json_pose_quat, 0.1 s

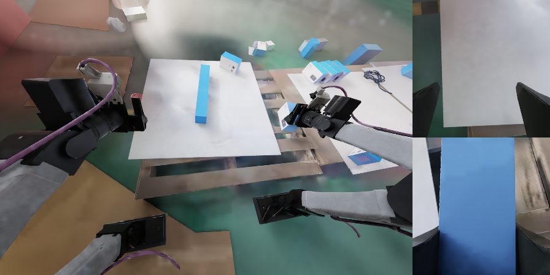R 376 -474 78, 76 -20 -62, -26 -97 0, 60. L 378 261 187, 79 -11 -60, -14 -99 0, 87. Camera 113 57 557, 39 -12 -91, -14 -99 7
{"right": {"position": [0.376, -0.474, 0.078], "rotation": [0.054, 0.893, -0.117, 0.432], "gripper": 0.060}, "left": {"position": [0.378, 0.261, 0.187], "rotation": [0.031, 0.893, -0.063, 0.444], "gripper": 0.087}}

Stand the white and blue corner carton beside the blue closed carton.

{"right": {"position": [0.369, -0.520, 0.099], "rotation": [0.086, 0.872, -0.169, 0.451], "gripper": 0.019}, "left": {"position": [0.378, 0.260, 0.187], "rotation": [0.030, 0.893, -0.063, 0.444]}}
